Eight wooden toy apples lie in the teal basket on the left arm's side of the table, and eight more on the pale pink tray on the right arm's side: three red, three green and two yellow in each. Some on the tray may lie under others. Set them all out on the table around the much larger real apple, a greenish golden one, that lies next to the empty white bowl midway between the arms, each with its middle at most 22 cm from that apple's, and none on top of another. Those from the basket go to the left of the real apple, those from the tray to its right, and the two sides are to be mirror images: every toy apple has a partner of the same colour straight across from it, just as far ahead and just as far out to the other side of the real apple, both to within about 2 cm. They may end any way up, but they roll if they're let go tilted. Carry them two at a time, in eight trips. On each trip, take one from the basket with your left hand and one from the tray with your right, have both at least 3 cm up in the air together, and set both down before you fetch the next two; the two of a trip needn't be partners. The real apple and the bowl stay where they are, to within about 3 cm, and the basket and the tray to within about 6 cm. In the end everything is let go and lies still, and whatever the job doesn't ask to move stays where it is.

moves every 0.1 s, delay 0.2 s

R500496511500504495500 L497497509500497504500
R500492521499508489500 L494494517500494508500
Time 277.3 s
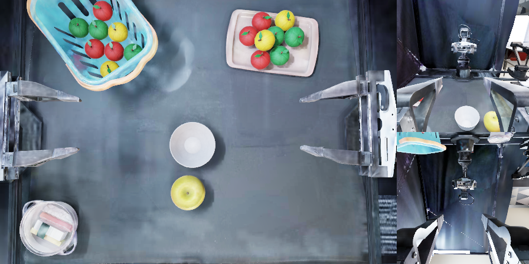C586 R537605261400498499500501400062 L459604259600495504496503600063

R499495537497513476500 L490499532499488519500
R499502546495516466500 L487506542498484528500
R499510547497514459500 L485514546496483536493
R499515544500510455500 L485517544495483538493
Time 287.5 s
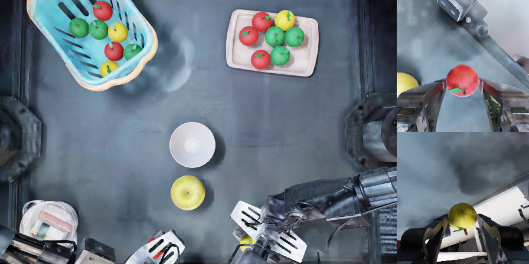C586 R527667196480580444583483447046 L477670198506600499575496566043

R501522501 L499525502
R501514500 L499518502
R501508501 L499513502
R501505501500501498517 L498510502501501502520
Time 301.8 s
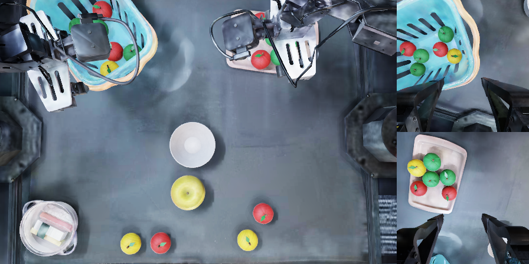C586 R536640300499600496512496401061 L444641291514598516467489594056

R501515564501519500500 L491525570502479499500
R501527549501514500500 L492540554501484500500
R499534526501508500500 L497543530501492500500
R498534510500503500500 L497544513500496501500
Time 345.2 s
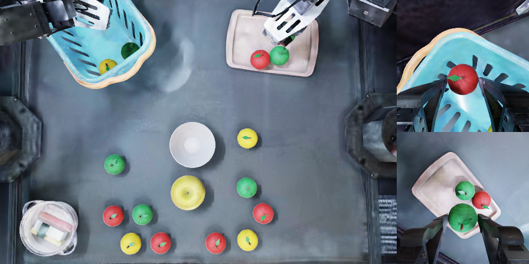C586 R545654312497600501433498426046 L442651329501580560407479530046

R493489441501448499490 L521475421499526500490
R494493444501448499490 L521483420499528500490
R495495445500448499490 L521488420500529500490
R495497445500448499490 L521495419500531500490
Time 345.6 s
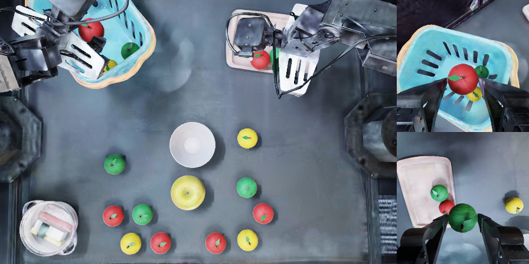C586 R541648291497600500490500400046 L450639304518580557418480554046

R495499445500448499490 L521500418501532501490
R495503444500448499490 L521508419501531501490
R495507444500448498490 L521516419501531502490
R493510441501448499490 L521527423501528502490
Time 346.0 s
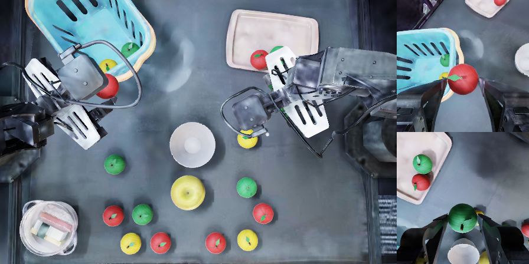C586 R538646272498600499552500414046 L459637276537580547442481579046

R492513438501448499490 L520535426501526501490
R494528443500456499490 L515550443501520500490
R495540450500464499490 L511561457501515500490
R499545469500480498490 L505556477501509500490
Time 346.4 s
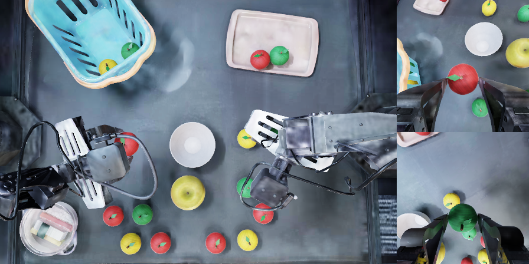C586 R536650251499600499592500461046 L467646251549581533470480593046

R502544485500491498490 L502546488501506501490
R503528495500497499490 L500526495501504500490
R504514497 L499513497502503501490
R504506498 L498504498
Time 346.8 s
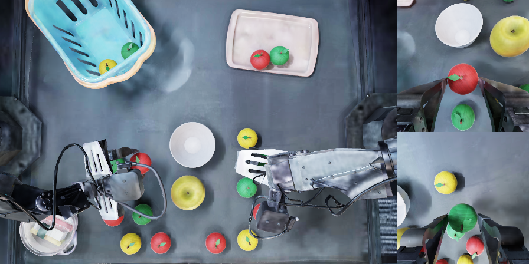C586 R535663241500600499599500483046 L469664243552580529478480595046

R504504498 L498502498
R504504498 L499501497
R504504498 L498501497
R504503498 L499501497
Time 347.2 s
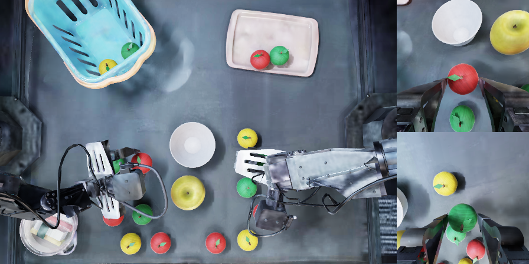C586 R535665241499600500599500483046 L469666243552580529479479595046

R505503498 L499501497
R505503498 L499501497
R505503498 L499501497
R504503498 L498501497
R504503498 L498500497
R503502498 L498501497
R503502498 L498501497
R503502498 L498501497
R502502497 L498501497
R501501498 L498501497
R501501499 L499500498
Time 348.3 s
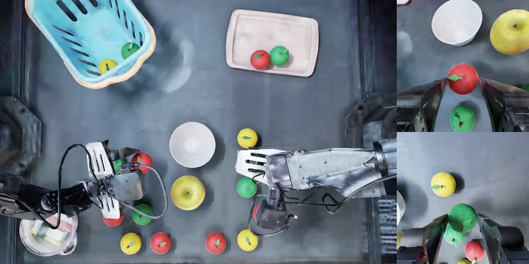C586 R535665241500600500599500484046 L469666243552580529479479595046

hold
hold
hold
R500511499 L499511500
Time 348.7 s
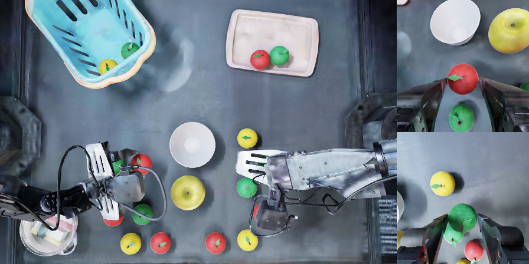C586 R535665241500600499599500484046 L469666243552580529480479596046

R500523499 L498522500
R500526499 L499526499
R500524499 L500524499
R500519499 L500520499
R500517499 L500518500
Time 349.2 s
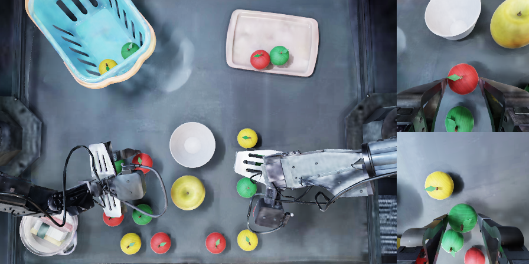C586 R535672241501600499599499484046 L469672243552580529480479596046

R500510499 L499511500
R500504499 L499505500
R500502500500500500517 L499502500500499500517
R500502499500500500517 L499502500499499500517
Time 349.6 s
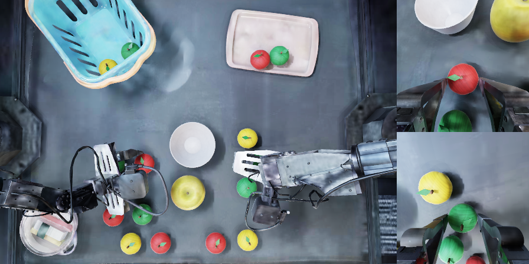C586 R535677241500600499599499484046 L469677243552580529481478596046

R500502499500500500513 L499502500499499500513
hold
hold
hold
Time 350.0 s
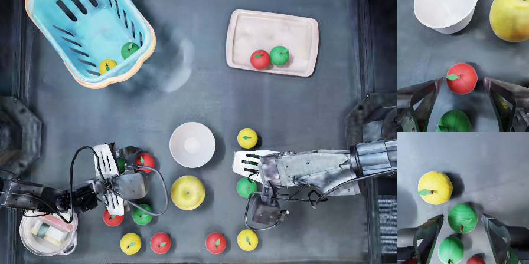C586 R535677241500600499599499484061 L469678242552580529480479596062

hold
R497487499499500501500 L494489497500501499500
R495474499499500503500 L488477494499503499500
R494456503499502503500 L488456496498503498500
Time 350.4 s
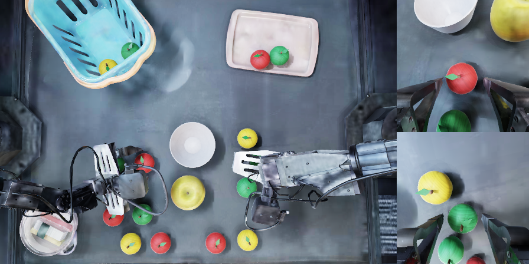C586 R535677241501600499599499484061 L468678243552580529480479596062

R494445508499504503500 L491443501498502498500
R496445527499514502500 L494438523496500499500
R497449546500524502500 L497437541495500500500
R498457561500535502500 L499444560493500500493
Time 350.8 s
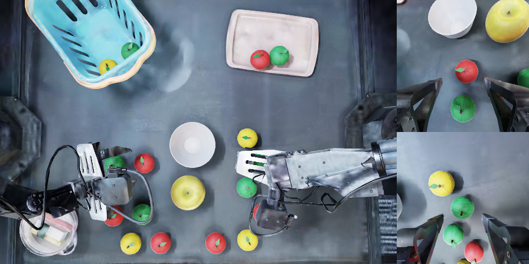C586 R536665242500600498598500482061 L464664243554580526486478597062

R498463567499541502500 L499451567492503500494
R499472569499543502500 L500461571490507501500
R499477569499544501500 L501468572489509502500
R499482569500544501500 L502473575489510502500
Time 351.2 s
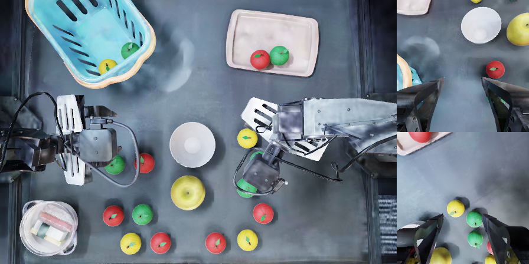C586 R535652262499600498583500445061 L461648262551584518495482598056

R499484570500544501500 L502478576488511501500
R499490571500541502500 L502491576489509501500
R500493572500539502500 L502501577491506501500
R501508556500528501500 L502522559493502500500
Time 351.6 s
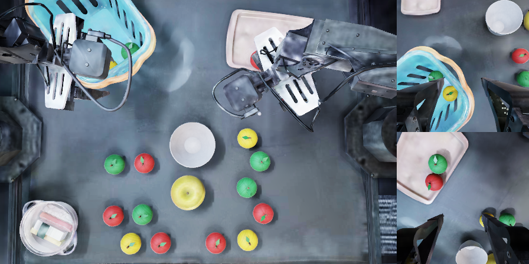C586 R535647286499600498544499410061 L458642289547588501512492599056

R502522539500519500500 L502540542495500499500
R500527521500509501500 L504541522
R499527510500505501500 L504537510
R500517505 L502522504
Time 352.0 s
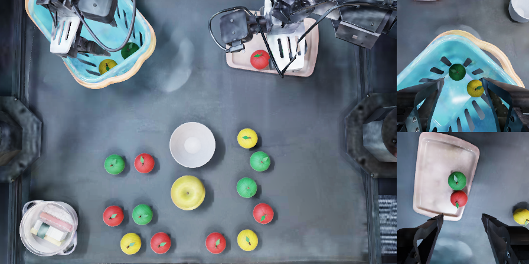C586 R535652304499600498514498401061 L456652307544589492517501598056

R501507504 L502508503
R501500504 L501500503
R501499504 L501498503
R501499504 L501498503
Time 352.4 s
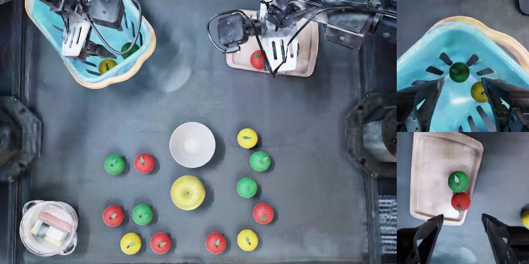C586 R535657305498600498512498401061 L457659308545589491517501598056

R501499504 L501498503
R501498504 L501498503
R501498504 L501498503
R501498504 L501498503
R501498504 L501498503
R501498504 L501498503
R501498503 L501498502
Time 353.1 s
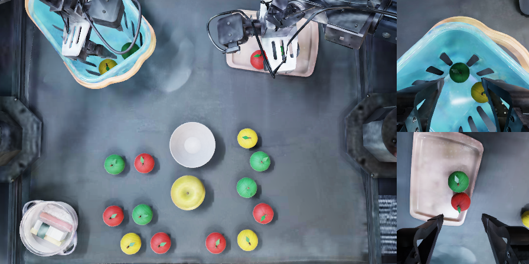C586 R535657305498600498512498401061 L457659308545589491517501599056

L501499502
L501498502
L501498503
L501498502
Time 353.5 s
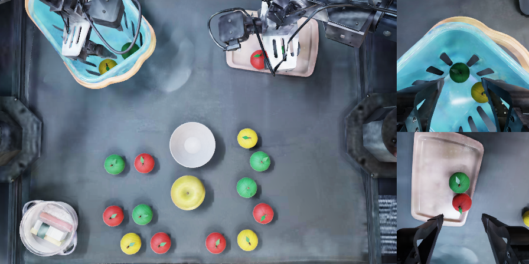C586 R535657305498600498511498401061 L457660308545589491517501599056

L501499502
L501498503
L501498502
L501499502
L501498503
L501498502
L501498502
R499511501500503500500 L501508503
R500522501501506499500 L502518504
R500534500500509499500 L503530503
R500542499500510498500 L504536502500498499500
R501538498499506498500 L505531501
R501531498 L507524499
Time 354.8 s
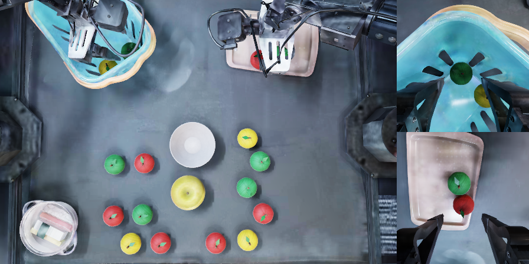C586 R535664306497600499501500400061 L458667309546589491517501599056

R501526498 L509517497
R501523497 L510515496
R501516497 L507509496
R501509496 L505504497
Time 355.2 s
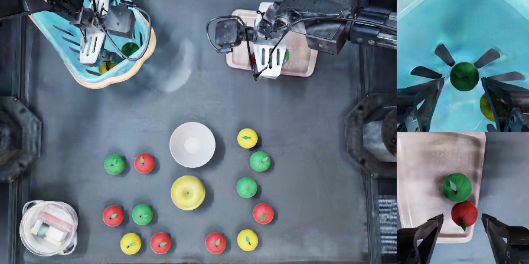C586 R535673307498600499497499400061 L459675310546588493514501599056

R501506496500499499468 L503500497500501500474
R501505496500499499468 L503500497500501500474
R502505497499499499480 L503499497501501500485
R501504497499499499485 L503499497501501500486
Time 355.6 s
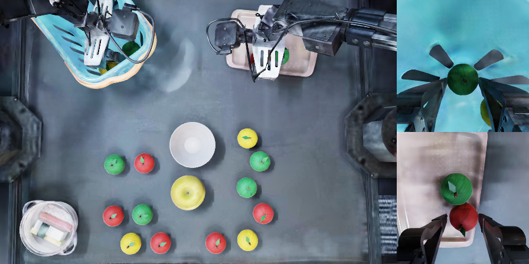C586 R535675307498600500497500400048 L460677309546588492514501599045

R502504497499499499485 L502499497500501500486
R501504496499499499485 L502499498
R498490498500499500490 L504486500501501498490
R496477499501499501490 L507473502503501497490
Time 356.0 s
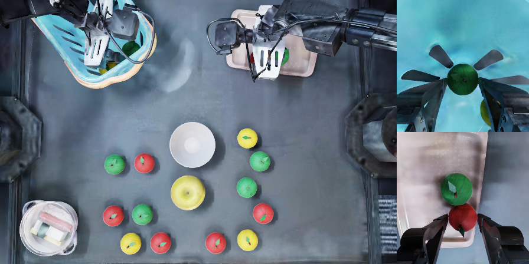C586 R535675307498600500497500400046 L460677309546589493515501599045

R495458498501497502490 L506456502503500497490
R495445496501496502490 L506444503503501498490
R492448479501481501490 L505432499502502498490
R487455464501466500490 L504425496502503498490
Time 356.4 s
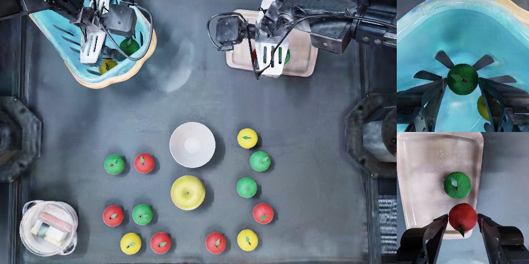C586 R535667307498600500497500400046 L460670309546588493514501599045

R482469454502455500490 L503427482502508498490
R482479454502452500490 L502434468502513498490
R484486457502451500490 L501452448502522499490
R486489460502451500490 L500468435501528499490
